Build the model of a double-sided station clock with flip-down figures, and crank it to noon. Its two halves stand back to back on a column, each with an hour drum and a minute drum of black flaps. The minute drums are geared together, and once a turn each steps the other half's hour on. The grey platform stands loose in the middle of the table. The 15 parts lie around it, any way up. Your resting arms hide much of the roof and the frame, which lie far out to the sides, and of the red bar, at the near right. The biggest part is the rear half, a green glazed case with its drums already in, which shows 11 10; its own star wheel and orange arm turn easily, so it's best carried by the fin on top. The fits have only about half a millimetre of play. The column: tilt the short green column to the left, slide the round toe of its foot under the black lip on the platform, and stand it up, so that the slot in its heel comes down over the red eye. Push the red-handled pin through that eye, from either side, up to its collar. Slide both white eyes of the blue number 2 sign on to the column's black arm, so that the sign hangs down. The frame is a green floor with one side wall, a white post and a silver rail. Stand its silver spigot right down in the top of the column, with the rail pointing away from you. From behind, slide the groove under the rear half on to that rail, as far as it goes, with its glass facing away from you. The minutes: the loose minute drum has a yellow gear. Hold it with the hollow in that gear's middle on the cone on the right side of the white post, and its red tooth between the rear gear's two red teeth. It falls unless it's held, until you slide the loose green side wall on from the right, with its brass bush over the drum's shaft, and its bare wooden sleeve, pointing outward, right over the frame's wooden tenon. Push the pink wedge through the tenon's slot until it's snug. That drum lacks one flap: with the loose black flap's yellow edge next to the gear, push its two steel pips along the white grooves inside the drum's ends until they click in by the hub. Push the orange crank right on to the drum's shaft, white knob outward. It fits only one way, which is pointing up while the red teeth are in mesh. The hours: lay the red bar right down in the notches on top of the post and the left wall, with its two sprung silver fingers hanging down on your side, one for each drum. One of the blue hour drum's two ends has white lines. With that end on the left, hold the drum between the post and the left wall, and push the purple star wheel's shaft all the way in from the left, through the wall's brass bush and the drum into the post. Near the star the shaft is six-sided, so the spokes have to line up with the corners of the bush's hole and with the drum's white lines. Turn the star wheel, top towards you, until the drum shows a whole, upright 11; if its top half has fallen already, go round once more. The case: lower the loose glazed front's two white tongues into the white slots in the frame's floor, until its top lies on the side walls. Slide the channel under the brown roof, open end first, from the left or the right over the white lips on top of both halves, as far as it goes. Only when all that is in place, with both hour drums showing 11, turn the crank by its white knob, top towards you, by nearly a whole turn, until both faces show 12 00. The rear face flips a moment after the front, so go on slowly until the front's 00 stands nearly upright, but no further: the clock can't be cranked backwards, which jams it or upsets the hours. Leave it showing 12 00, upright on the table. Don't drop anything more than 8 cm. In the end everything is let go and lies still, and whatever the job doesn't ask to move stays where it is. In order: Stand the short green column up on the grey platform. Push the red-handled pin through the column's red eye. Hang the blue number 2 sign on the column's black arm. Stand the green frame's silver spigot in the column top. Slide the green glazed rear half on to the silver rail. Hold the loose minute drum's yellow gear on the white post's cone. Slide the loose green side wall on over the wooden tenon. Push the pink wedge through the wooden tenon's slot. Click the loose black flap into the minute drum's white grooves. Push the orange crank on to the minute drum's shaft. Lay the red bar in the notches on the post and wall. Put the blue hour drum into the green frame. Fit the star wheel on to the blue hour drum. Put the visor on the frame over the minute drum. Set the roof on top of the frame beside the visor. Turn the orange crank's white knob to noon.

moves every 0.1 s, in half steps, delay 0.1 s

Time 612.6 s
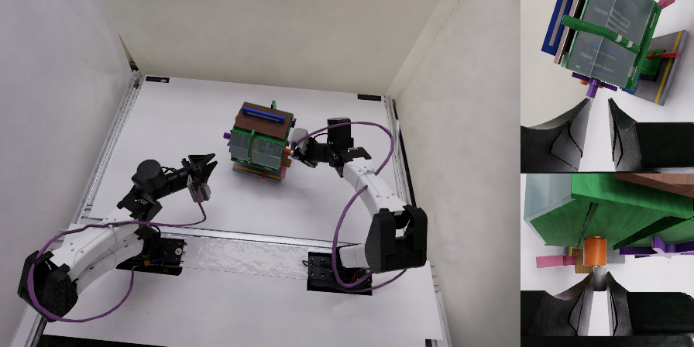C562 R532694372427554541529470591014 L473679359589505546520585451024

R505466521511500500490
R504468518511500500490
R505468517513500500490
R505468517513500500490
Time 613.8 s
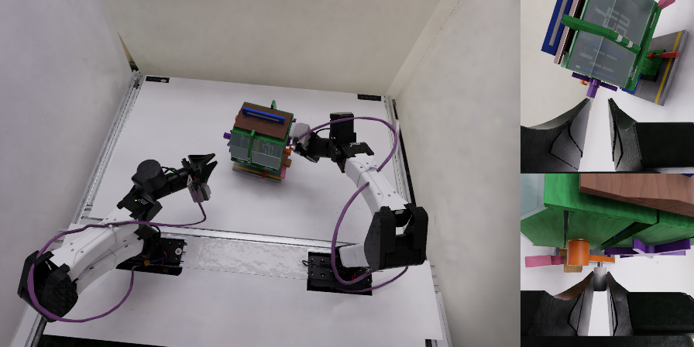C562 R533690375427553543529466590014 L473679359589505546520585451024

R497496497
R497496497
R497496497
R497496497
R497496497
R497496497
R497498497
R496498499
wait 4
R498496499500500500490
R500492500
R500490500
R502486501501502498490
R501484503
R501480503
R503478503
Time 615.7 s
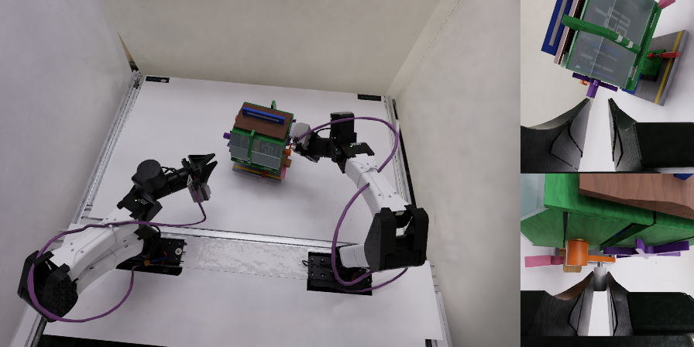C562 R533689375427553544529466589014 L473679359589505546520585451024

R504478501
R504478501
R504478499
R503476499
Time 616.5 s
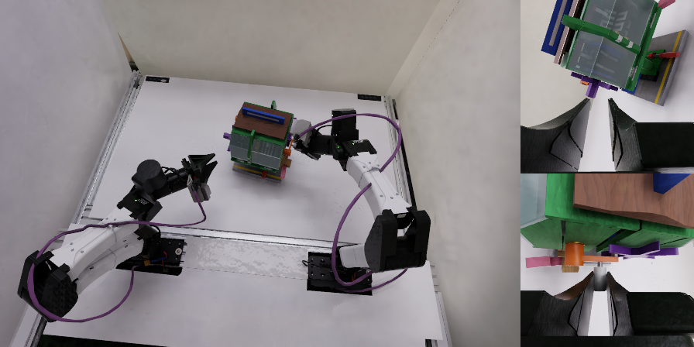C562 R533686375427552544529465589014 L473679359589505546520585451024

R501482492
R500488494
R501492496
R501494496
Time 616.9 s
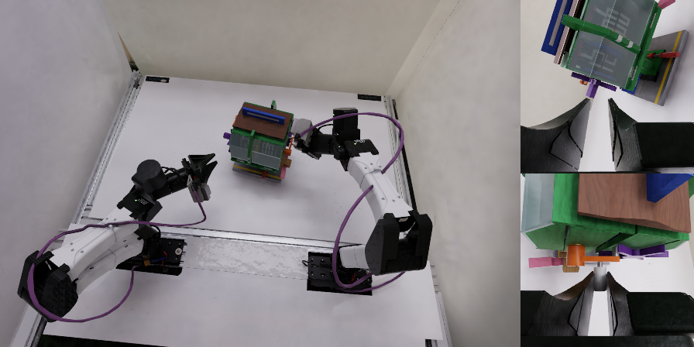C562 R533683375427552545529464589014 L473679359589505546520585451024

R501496498
R501496498
R501496498
hold
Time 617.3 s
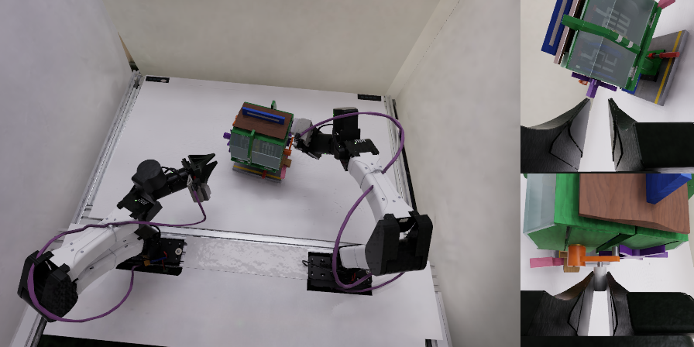C562 R533683374427552544528464589014 L473679359589505546520585451024

hold
R503504503
R503504503
R503506503
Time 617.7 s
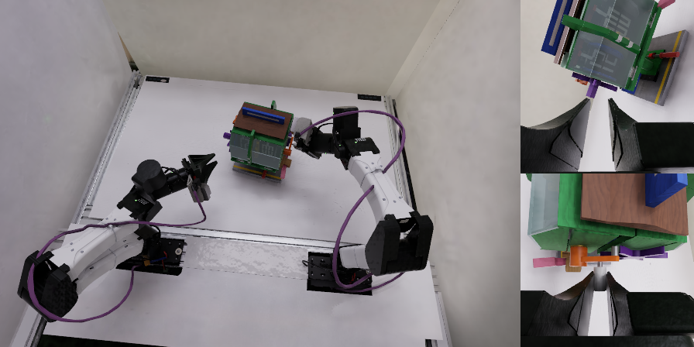C562 R533682374427553544528465589014 L473679359589505546520585451024

R503506503
R505506504
R503504503
R503504503
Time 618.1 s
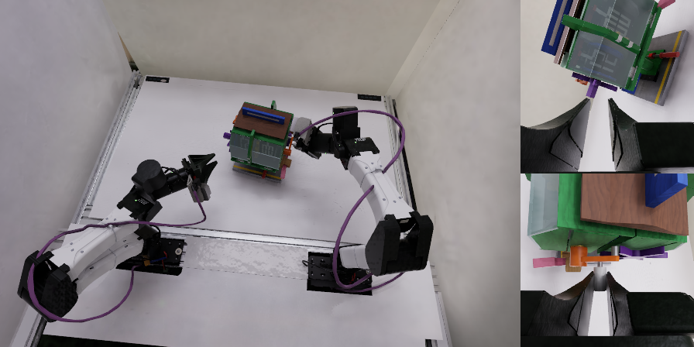C562 R533682374427553544529465589014 L473679359589505546520585451024

R503504503
R503504503
R503504503
R503504503
R503504503
R503504503
R504504501
R502504501
R502504501
R502504501
R500502500
R498500499
R498500499
hold
R499500497500500500523
R499500497499500502523
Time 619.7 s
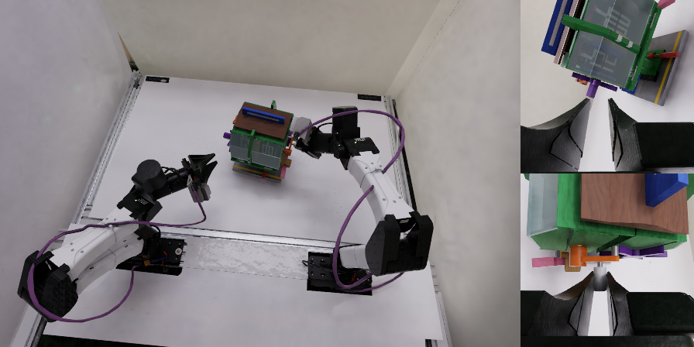C562 R533682374428553544529465589014 L473679359589505546520585451024

R499500497499500502521
R498504493
R499506491
R499506491
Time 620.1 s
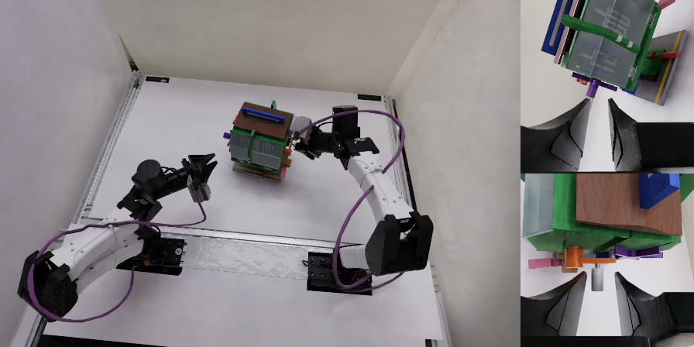C562 R533682375428552546529464588036 L473679359589505546520585451024

R499506491
R499506491
R499506491
R514496484
R528486474
R539478467
R546470466
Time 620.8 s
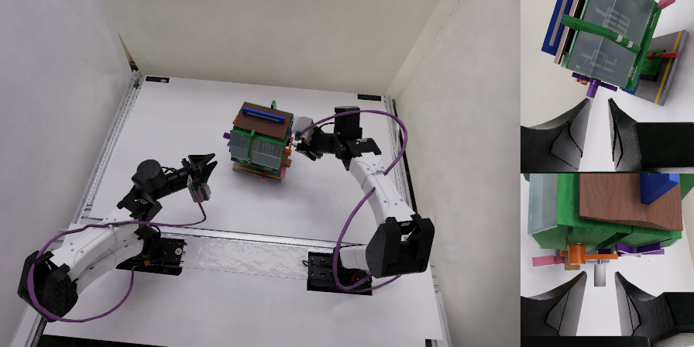C562 R535681373428553546531465588036 L473679359589505546520585451024

R543464464501492498500
R540458466501490498500
R525466473503490499500
R509476480502490501500
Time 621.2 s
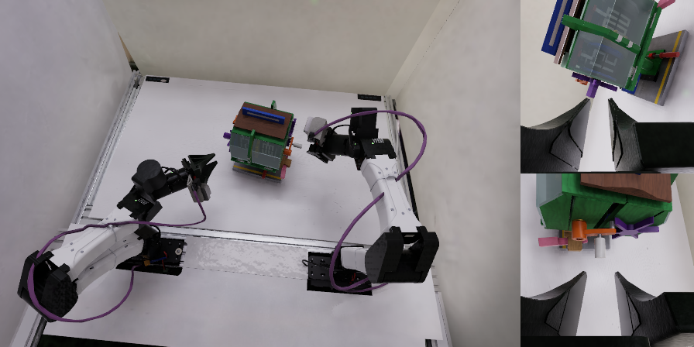C562 R543677369430554547532466588036 L473679359589505546520585451024

R497488486501490503500
R495490492501492503500
R495490496502494501500
R496488499502494501500
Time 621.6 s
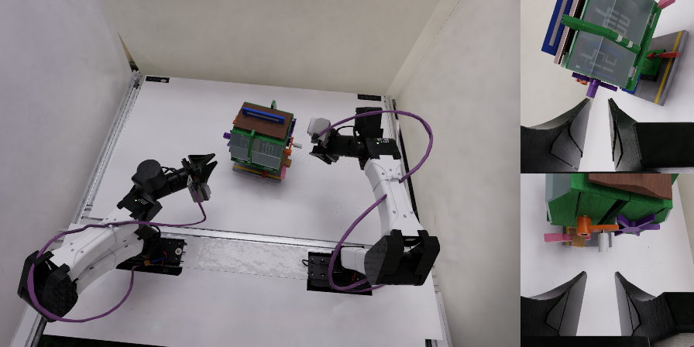C562 R543676367429554545531466589036 L473679359589505546520585451024

R498488499
R499490502
hold
R501506503
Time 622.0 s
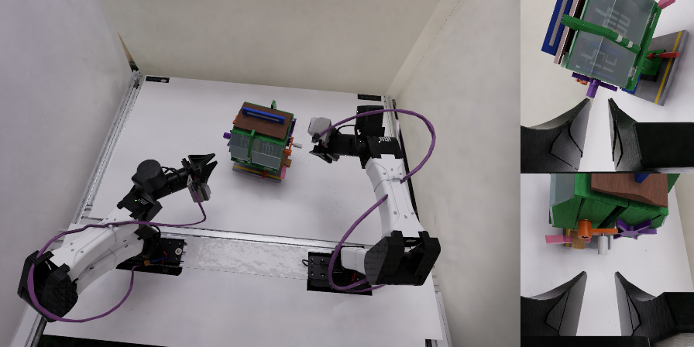C562 R543674367428553544528465589036 L473679359589505546520585451024

R501506503
R501506503
R501504503
hold
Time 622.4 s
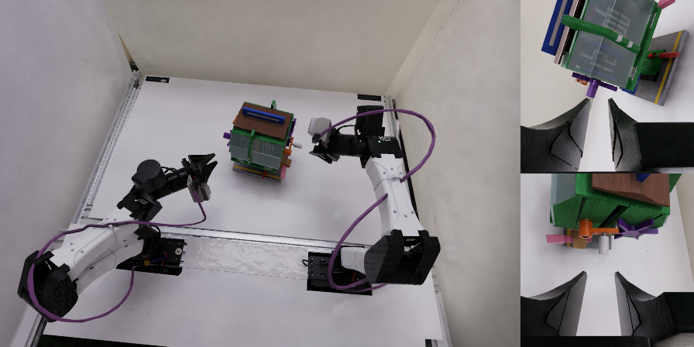C562 R543674367427553544528465589036 L473679359589505546520585451024

hold
hold
hold
R499498515488506509540
R499494527476510519540
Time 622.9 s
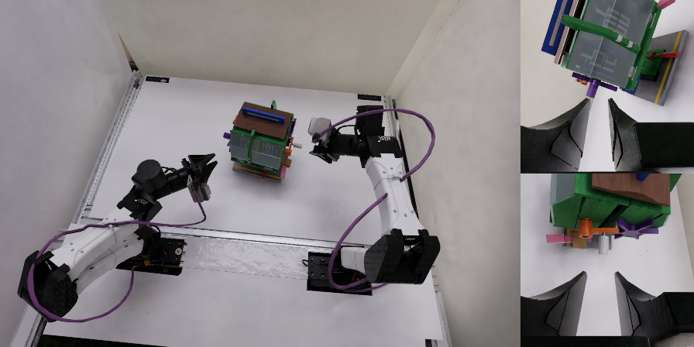C562 R543674367427553543528466590042 L473679359589505546520585451024

R498492535465516526539
R496494535457518531513
R492494527452518534508
R491490526451518536500
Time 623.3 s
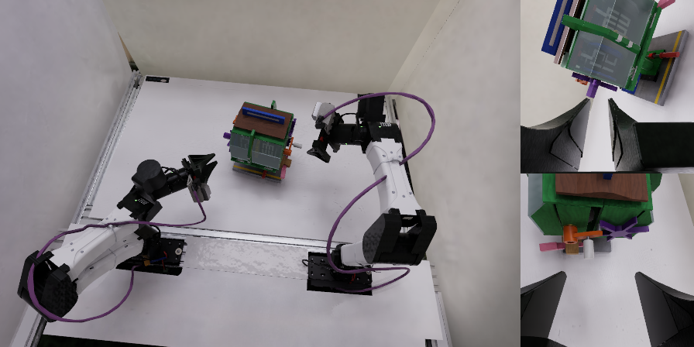C562 R544673374425552541537480591086 L473679359589505546520585451024

R489490524451518536500
R490490522451518536500
R488490521449518537500
R489488524449518537500
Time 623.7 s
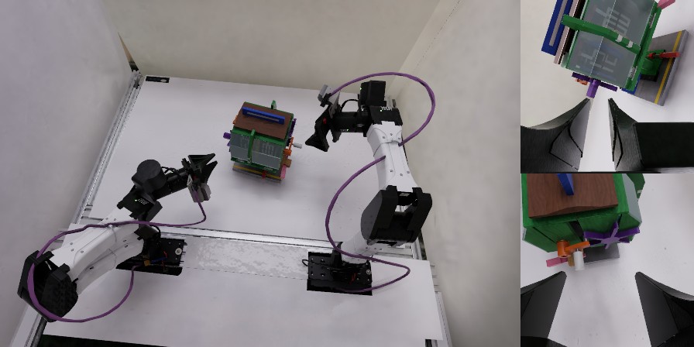C562 R544672381421549538546505589086 L473679359589505546520585451024

R489488524449518537500
R489488524449518537500
R489488524449518537500
R489486526449518537500
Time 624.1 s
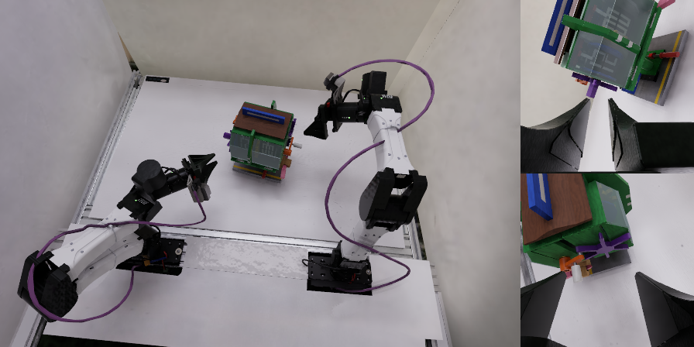C562 R543670387418544535551531580086 L473679359589505546520585451024

R489486526449518537500
R490484528449518537500
R490482528449518537500
R491482531450518537500
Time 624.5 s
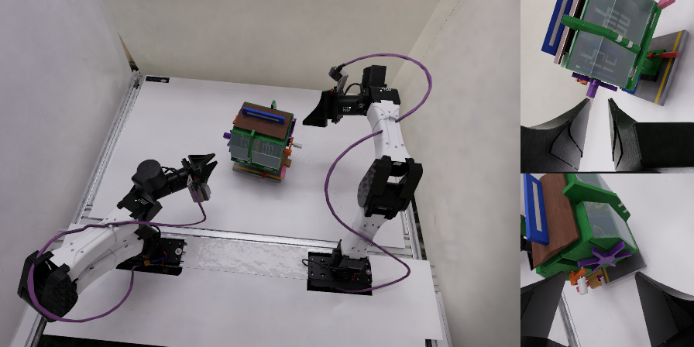C562 R543669393414539534551555566086 L473679359589505546520585451024

R492482533453518536500
R493480538455518537500
R493482549456518535500
R495486556457518536500
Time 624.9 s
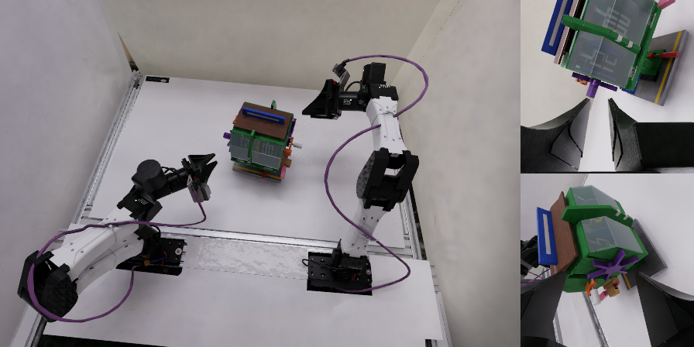C562 R542668398412533533546577545086 L473679359589505546520585451024

R495488543470512525500
R497496537477510522500
R499494533486508516500
R499496533489506513500
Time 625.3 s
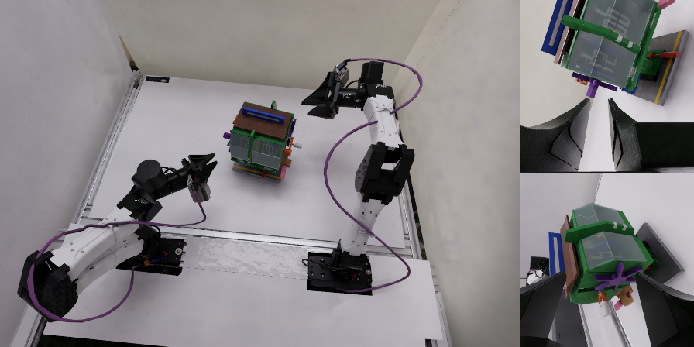C562 R542669404411529534539588527086 L473679359589505546520585451024

R499502533491506512500
R500504530492504510500
R499502525495504509500
R500502523495502509500
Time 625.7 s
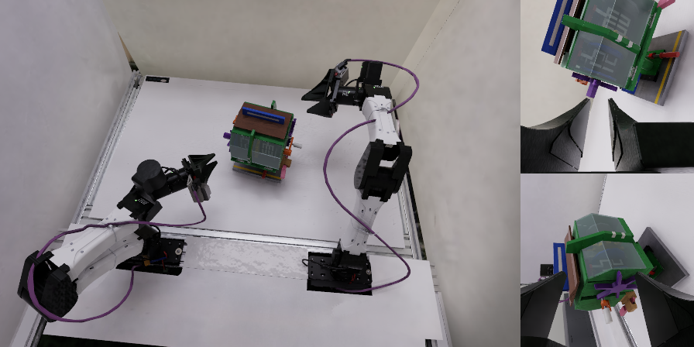C562 R542670408410527535535591520086 L473679359589505546520585451024

R500502523495502507500
R500500523497502508500
R498498516
R498496510
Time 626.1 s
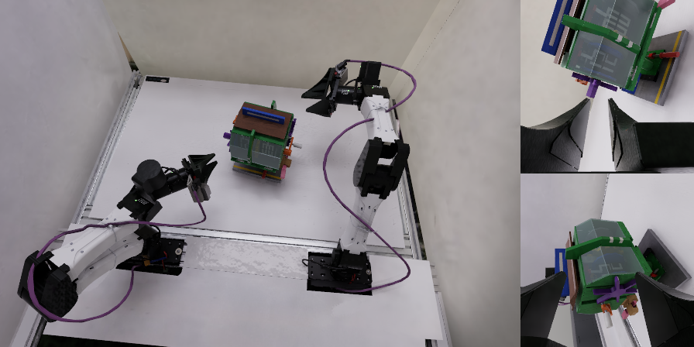C562 R542671411410525536533593516086 L473679359589505546520585451024

R500494506
R499498504
hold
hold
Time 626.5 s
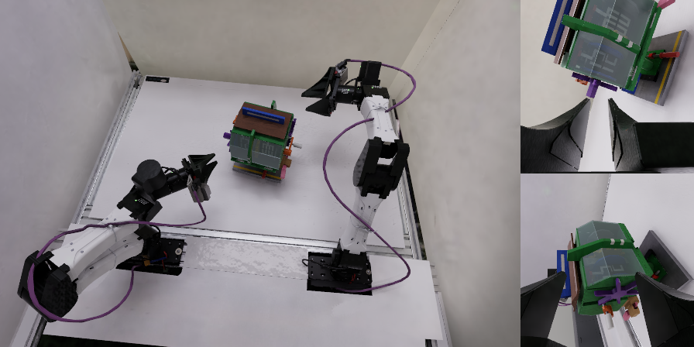C562 R542671412410524536532593516086 L473679359589505546520585451024

hold
hold
R500504500
R499506497
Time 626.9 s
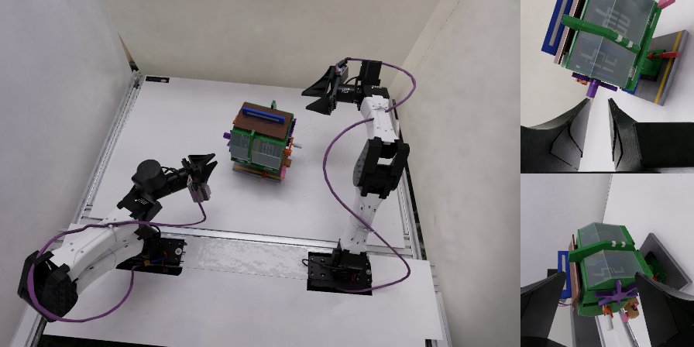C562 R542670412410523536531593518086 L473679359589505546520585451024

R499506497
R499506497
hold
hold
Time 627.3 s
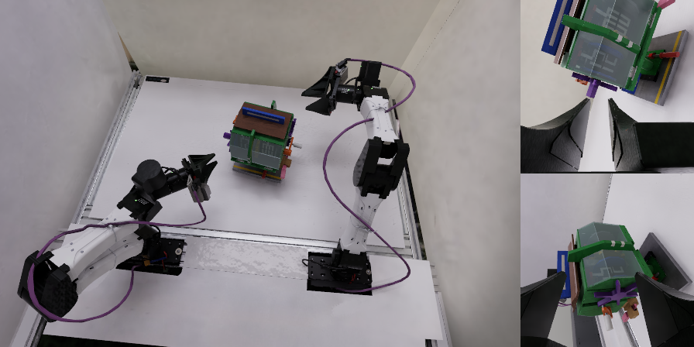C562 R542670412410523536531593518086 L473679359589505546520585451024

hold
R473502511502498501500
R445506523504496501500
R439506529504494501500
R421512535506492502500
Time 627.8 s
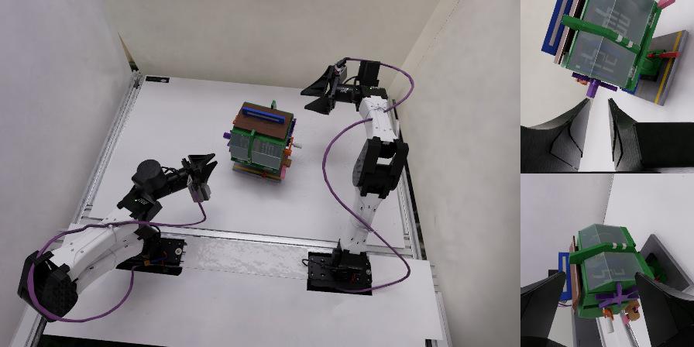C562 R539670413409522536530594518086 L473679359589505546520585451024

R424512541506494502500
R435500545510498502500
R456484539513502500500
R463478538515504499500
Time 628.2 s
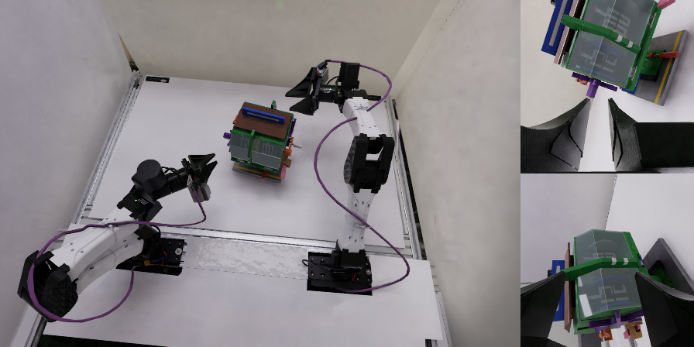C562 R528675416406520529526595518086 L473679359589505546520585451024

R468478535513504498500
R467484537513504498500
R467490533511504498500
R470494530510504497500
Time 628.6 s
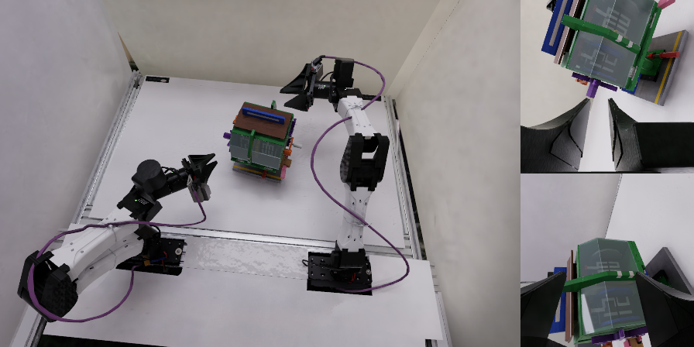C562 R524674418406518528524595521086 L473679359589505546520585451024

R475490527510506497500
R477486528511506498500
R475486527511506498500
R475488527511504498500
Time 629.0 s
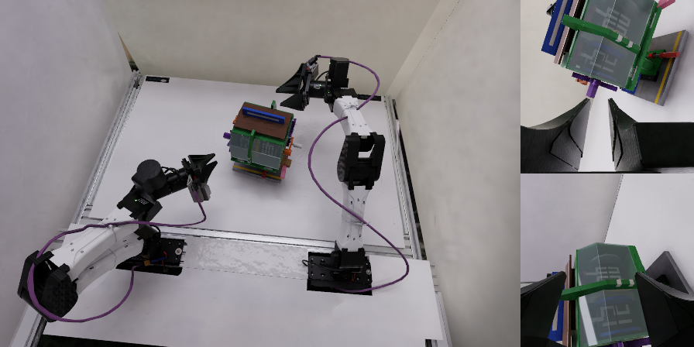C562 R521674420406518528524595521086 L473679359589505546520585451024

R480490525510504497500
R486490522510506497500
R491488520508506496500
R493488519508506496500
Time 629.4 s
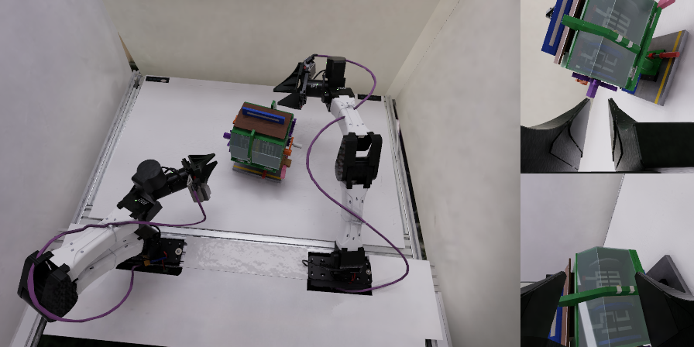C562 R519674421405517527523595522086 L473679359589505546520585451024

R492488516508506496500
R492490516508506496500
R493492512505506498500
R494494511505504498500
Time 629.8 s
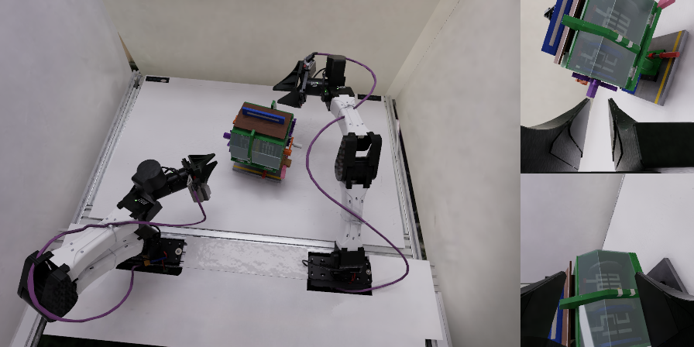C562 R518673422406517529524594524086 L473679359589505546520585451024

R498498506
R501498504
hold
hold
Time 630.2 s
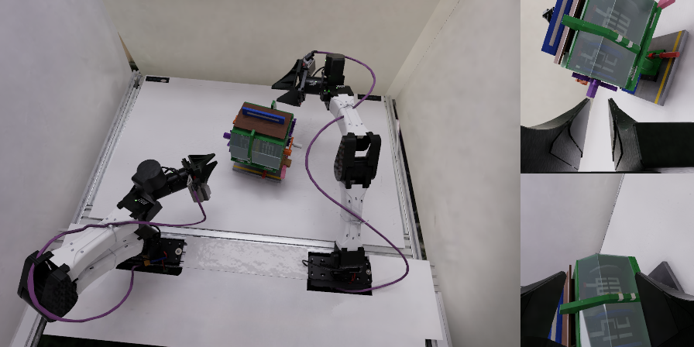C562 R518673423406518530526593525086 L473679359589505546520585451024

hold
hold
hold
hold
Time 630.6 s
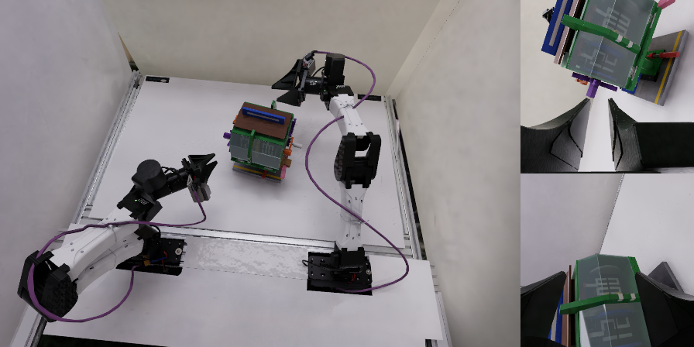C562 R518673423406518531526593525086 L473679359589505546520585451024

hold
hold
hold
hold
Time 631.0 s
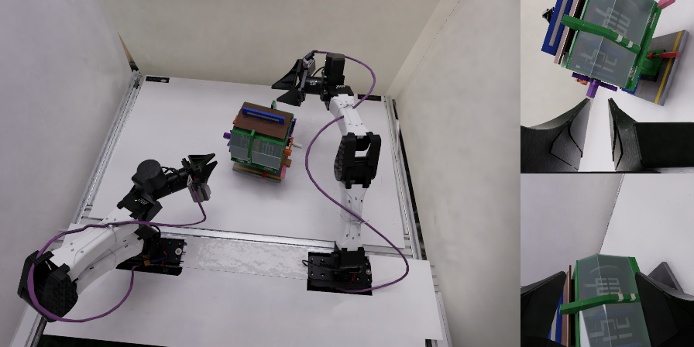C562 R518673423406518531526593525086 L473679359589505546520585451024

hold
hold
hold
hold
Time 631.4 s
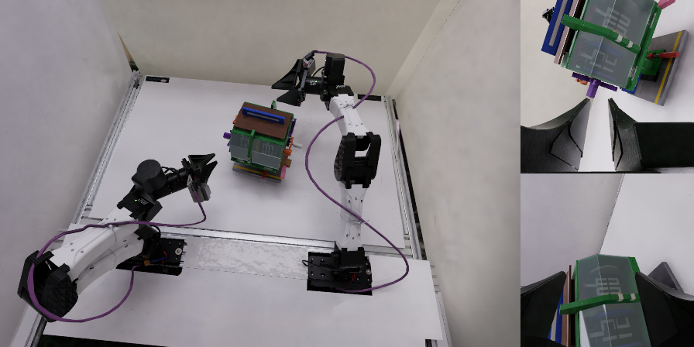C562 R518673423406518531526593525086 L473679359589505546520585451024

done
